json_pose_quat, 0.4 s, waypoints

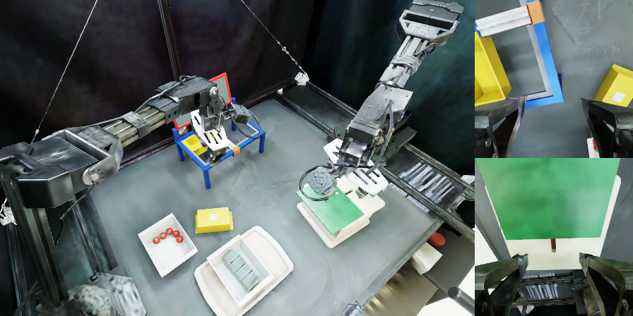R -118 -178 149, -5 -24 -97, 99 -16 -1, 63. L 183 56 155, 4 2 -100, -99 16 -4, 62. Camera -246 265 681, 53 -38 -76, -59 -81 0
{"right": {"position": [-0.118, -0.178, 0.149], "rotation": [0.077, 0.755, 0.644, -0.096], "gripper": 0.063}, "left": {"position": [0.183, 0.056, 0.155], "rotation": [0.022, -0.647, 0.762, -0.006], "gripper": 0.062}}

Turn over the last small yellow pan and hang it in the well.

{"right": {"position": [-0.118, -0.178, 0.151], "rotation": [0.076, 0.756, 0.644, -0.096]}, "left": {"position": [0.095, 0.104, 0.116], "rotation": [0.003, -0.544, 0.839, -0.003], "gripper": 0.063}}
